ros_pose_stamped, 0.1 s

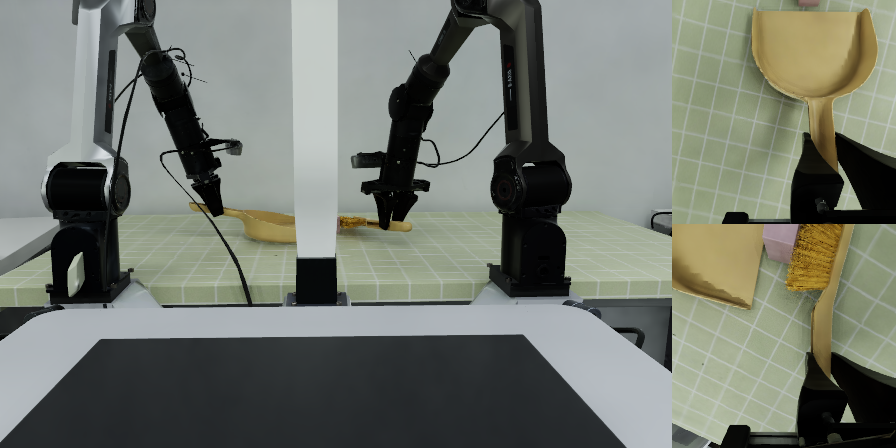R 304 -148 42, 17 12 -98, 47 -88 -3, 22. L 353 187 63, 7 -31 -95, -97 -24 1, 28. Camera -771 4 246, 98 -4 -19, -4 -100 0
right_pose: {position: {x: 0.3040, y: -0.1480, z: 0.0425}, orientation: {x: -0.965, y: -0.241, z: -0.095, w: 0.038}}
right_gripper: {position: 0.0221}
left_pose: {position: {x: 0.3529, y: 0.1867, z: 0.0626}, orientation: {x: 0.777, y: -0.609, z: 0.124, w: 0.103}}
left_gripper: {position: 0.0285}

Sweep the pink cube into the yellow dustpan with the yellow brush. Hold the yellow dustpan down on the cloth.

right_pose: {position: {x: 0.2936, y: -0.1117, z: 0.0424}, orientation: {x: -0.966, y: -0.236, z: -0.095, w: 0.036}}
right_gripper: {position: 0.0000}
left_pose: {position: {x: 0.3529, y: 0.1867, z: 0.0625}, orientation: {x: 0.777, y: -0.609, z: 0.123, w: 0.104}}
left_gripper: {position: 0.0000}
